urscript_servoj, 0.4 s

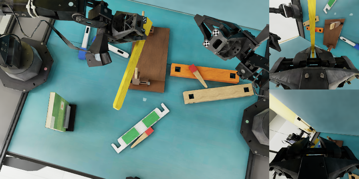R joints -5 -30 31 -75 32 123, 137 -97 408, 59 79 -14, 51 -50 -70, 38. L joints 14 -13 17 -2 43 101, 99 44 293, 14 -67 -73, -3 74 -68, 12. Camera -206 -21 979, 23 6 -97, 26 -97 0
servoj([-0.0846, -0.5167, 0.5438, -1.3164, 0.5513, 2.1528]) # right
rq_move(103) # right
servoj([0.2473, -0.2328, 0.2965, -0.0401, 0.7514, 1.7563]) # left
rq_move(209) # left

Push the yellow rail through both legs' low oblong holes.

servoj([0.1608, -0.3977, 0.3744, -1.1732, 0.9136, 2.2629]) # right
rq_move(105) # right
servoj([0.2369, -0.0376, 0.1666, -0.0346, 0.6492, 1.6925]) # left
rq_move(255) # left
